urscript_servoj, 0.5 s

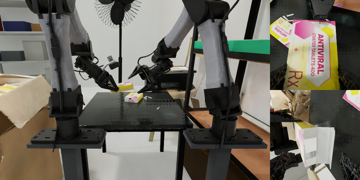R joints 20 109 70 -37 -58 15, 298 33 113, -17 83 -52, 13 -51 -85, 84. L joints 4 85 47 -38 46 69, 279 129 106, 21 -71 -68, -95 -31 2, 71. Camera -423 26 280, 97 1 -26, 1 -100 -1
servoj([0.3531, 1.8963, 1.2134, -0.6497, -1.0046, 0.2545]) # right
rq_move(27) # right
servoj([0.0761, 1.4757, 0.8191, -0.6648, 0.8014, 1.2099]) # left
rq_move(63) # left

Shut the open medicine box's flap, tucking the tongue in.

servoj([0.4253, 1.8936, 1.2122, -0.5504, -0.9699, 0.3632]) # right
rq_move(76) # left
